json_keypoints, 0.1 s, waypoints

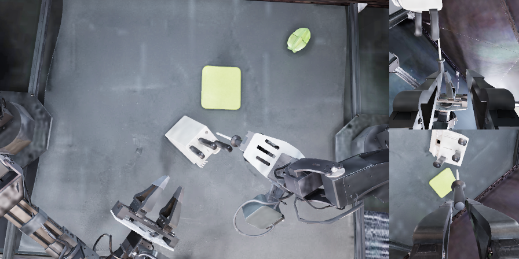R -42 -114 271, 34 44 -83, 30 79 54, 14. L -125 31 213, 83 -55 9, 40 71 58, 34. Camera -164 -12 973, 20 1 -98, 6 -100 1
{"right": {"points": [-83.0, -166.2, 370.9, -47.4, -127.4, 261.7, -37.0, -100.5, 280.0]}, "left": {"points": [-225.0, 96.3, 201.7, -114.3, 49.9, 228.7, -135.9, 11.6, 197.3]}}

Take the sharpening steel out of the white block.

{"right": {"points": [-69.8, -173.8, 394.3, -36.8, -125.1, 289.2, -26.0, -112.6, 300.3]}, "left": {"points": [-222.5, 96.3, 200.2, -111.8, 50.2, 227.3, -132.8, 12.3, 195.7]}}
